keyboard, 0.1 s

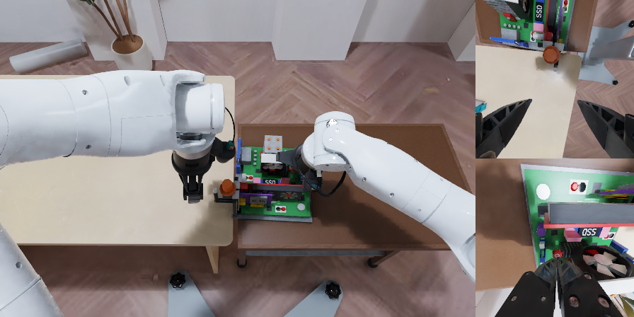R 154 730 420, -9 94 32, -99 -11 4, 0. L -102 628 320, -11 99 1, 9 2 -100, 84. Camera 814, 0 86 51, 100 0 0

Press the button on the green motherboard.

R> f5 s1
